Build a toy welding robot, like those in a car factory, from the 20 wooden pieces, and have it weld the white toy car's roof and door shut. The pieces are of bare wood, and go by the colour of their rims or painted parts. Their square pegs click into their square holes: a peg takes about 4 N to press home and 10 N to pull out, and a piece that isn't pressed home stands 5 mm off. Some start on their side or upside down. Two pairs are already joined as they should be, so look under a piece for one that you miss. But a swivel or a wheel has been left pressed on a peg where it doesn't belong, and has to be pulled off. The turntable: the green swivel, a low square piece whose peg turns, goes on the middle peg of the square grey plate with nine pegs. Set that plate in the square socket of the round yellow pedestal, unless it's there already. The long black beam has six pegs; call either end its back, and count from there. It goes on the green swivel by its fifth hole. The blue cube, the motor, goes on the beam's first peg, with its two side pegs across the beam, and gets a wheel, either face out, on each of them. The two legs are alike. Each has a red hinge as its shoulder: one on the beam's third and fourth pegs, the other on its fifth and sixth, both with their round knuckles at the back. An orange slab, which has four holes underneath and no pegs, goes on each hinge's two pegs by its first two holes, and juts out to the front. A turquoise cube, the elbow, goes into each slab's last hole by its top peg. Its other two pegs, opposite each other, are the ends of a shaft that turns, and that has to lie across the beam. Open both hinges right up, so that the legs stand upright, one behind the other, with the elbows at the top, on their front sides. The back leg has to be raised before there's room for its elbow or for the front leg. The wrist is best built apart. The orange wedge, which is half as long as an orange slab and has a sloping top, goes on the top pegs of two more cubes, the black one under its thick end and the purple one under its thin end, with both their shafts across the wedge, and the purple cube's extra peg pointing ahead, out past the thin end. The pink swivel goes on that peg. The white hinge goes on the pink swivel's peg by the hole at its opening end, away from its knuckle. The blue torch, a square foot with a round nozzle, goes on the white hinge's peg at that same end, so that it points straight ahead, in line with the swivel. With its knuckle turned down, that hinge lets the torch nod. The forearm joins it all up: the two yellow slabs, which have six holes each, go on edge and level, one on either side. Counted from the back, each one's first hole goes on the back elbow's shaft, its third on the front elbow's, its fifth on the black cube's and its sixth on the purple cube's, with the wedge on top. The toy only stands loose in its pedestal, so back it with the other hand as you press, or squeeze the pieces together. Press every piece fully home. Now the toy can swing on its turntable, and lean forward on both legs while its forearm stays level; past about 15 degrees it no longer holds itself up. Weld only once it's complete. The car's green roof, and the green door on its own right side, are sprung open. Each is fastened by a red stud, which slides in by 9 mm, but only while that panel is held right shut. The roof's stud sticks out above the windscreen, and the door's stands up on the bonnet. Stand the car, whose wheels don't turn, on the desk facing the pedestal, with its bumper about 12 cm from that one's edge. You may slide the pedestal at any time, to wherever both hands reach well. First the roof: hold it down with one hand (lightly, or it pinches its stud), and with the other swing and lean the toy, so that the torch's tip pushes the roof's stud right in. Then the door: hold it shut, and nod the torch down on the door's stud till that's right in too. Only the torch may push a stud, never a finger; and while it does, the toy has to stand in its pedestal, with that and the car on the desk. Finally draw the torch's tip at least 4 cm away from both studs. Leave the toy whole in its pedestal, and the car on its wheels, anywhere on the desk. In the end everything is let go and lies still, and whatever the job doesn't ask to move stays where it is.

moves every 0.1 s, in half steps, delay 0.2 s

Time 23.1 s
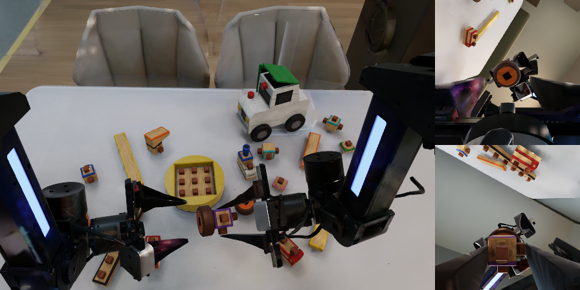C549 R498630322402521495514544411042 L486628321595517525501415553071

L505502495494500499500
L501502492492502497500
L501502492492502497500
L501502492492502497500
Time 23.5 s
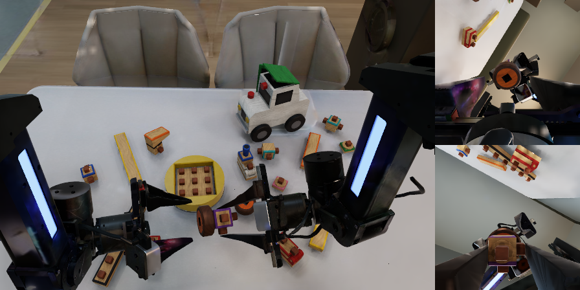C549 R498630322402521495514544411042 L487629322595518525502415553071

L503500492494502497500
L503500492
L501500494
L501500496
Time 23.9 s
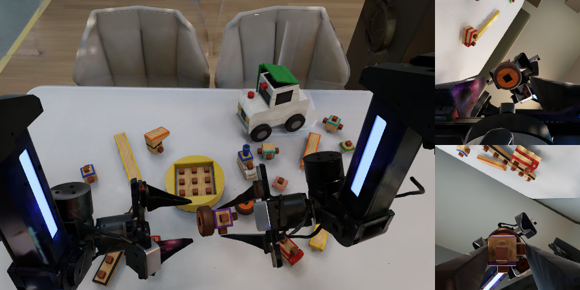C549 R498630322402521495514544411042 L487629321595518525501416555071

hold
hold
hold
L510502501
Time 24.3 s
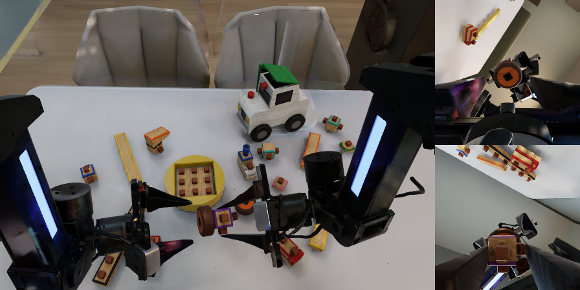C549 R498630322402521495514544411042 L487629321595517524501417555071

L518502502500502500500
L515500506
L511500510
L513502510
L515500510
